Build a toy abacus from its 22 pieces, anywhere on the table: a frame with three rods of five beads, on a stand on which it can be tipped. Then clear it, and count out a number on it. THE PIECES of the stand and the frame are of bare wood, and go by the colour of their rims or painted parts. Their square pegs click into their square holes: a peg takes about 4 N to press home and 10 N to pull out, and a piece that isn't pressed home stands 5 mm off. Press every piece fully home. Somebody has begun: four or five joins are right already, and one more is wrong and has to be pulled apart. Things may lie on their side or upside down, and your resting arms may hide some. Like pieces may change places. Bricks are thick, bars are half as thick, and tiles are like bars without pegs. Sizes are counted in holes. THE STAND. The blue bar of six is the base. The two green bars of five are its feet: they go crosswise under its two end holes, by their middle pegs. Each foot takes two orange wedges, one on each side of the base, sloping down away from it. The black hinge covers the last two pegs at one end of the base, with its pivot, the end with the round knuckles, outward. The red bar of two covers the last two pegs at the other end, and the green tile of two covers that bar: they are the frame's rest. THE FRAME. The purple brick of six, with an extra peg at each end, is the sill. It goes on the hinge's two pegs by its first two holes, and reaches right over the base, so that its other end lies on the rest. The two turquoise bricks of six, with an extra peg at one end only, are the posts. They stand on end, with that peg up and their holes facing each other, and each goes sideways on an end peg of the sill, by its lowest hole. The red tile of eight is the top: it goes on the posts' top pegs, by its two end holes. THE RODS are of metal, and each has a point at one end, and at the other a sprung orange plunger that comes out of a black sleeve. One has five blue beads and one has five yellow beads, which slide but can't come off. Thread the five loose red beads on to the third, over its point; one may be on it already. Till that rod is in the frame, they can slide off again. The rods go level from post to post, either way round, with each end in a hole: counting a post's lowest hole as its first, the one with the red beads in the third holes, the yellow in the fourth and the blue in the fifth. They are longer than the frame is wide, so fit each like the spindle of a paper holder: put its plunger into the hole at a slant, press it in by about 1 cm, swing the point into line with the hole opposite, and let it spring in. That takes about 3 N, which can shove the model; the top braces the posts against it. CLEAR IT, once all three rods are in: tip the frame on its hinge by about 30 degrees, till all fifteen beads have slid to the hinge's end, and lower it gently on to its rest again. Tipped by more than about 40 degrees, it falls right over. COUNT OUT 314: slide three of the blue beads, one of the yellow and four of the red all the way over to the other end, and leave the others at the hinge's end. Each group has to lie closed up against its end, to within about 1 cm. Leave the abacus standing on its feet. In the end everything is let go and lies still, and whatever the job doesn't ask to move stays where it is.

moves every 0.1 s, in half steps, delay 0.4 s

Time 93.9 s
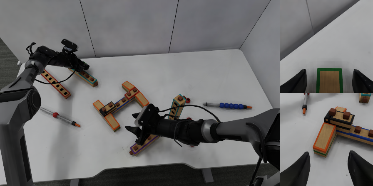C557 R487656316422549539546501589046 L428670401541576550578500437055

hold
hold
L498500499
hold
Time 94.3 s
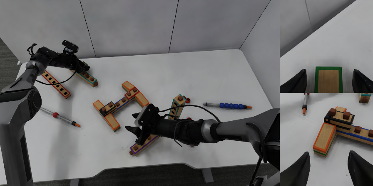C557 R487656316422549539546501589046 L428672401541577550578500437055

L498502499502500501460
L498502499502500501460
L498500499501500498460
L500496500501500498470
L498496499500500500470
L498498499500500500470
hold
